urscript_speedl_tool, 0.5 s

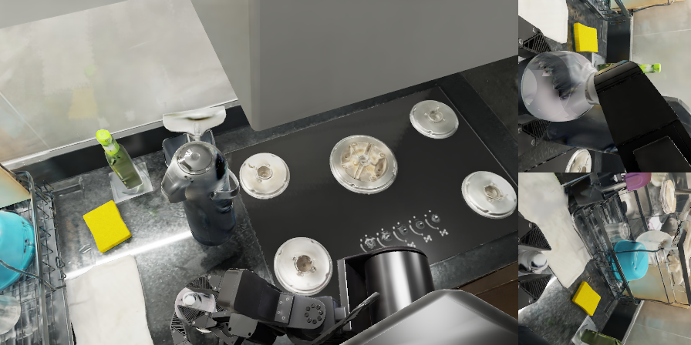R -111 634 108, -80 56 22, 26 0 97, 28. L -118 735 119, -38 34 86, 91 0 40, 61. Camera 861, 0 88 48, 100 0 0

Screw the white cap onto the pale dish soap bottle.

speedl(in_tool([-0.003, 0.000, 0.001, 0.00, -0.02, 0.00]), a=5) # right
rq_move(146) # right
speedl(in_tool([0.000, -0.001, 0.001, 0.00, 0.00, 0.00]), a=5) # left
rq_move(203) # left
